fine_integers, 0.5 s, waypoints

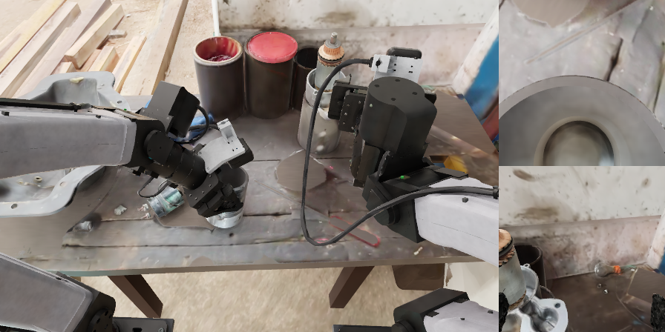R 348 -196 231, 96 -25 -9, -25 -97 3, 94. L 250 50 66, 17 -56 -81, -90 -42 10, 73. Camera -90 -7 567, 62 3 -78, 4 -100 -1
34849,-19604,23110,21765,-2472,19804,9400,24979,4985,6609,22601,-13832,6506,7280

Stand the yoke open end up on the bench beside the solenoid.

34871,-19568,23371,21699,-2585,19908,9400,26200,4429,5809,22251,-14429,7831,3229
